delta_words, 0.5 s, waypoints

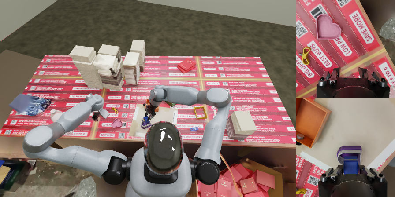R -28 1105 571, -30 94 -14, 43 0 -90, 35. L -381 1081 562, -21 97 15, -59 0 -81, 46. Camera 1192, -1 83 56, 100 2 0

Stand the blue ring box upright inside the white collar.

R down 9 cw 1 tipleft 1 close 35 L up 1 tipaway 0 open 1
